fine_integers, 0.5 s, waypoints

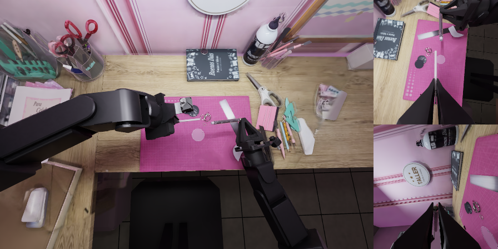R 470 -249 132, 97 23 2, -2 17 -99, 9. L 463 -30 188, 7 -52 -85, -99 -15 1, 4. Camera 368 -53 613, 19 -2 -98, -1 -100 2
47029,-24932,13201,-11862,11113,-9111,946,46259,-3038,18830,20624,-17738,5661,367

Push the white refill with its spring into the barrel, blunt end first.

47028,-24905,13247,-11847,11081,-9113,0,45455,-4258,19365,20430,-17774,5907,0
